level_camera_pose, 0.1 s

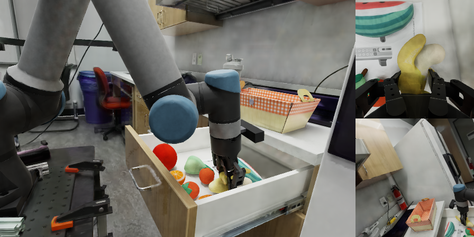R 153 311 471, 18 98 9, 29 3 -96, 39. Camera 388, 1 27 96, 100 -5 0
R538578368518598509529503404039

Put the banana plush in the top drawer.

R538578368518598509529503404074
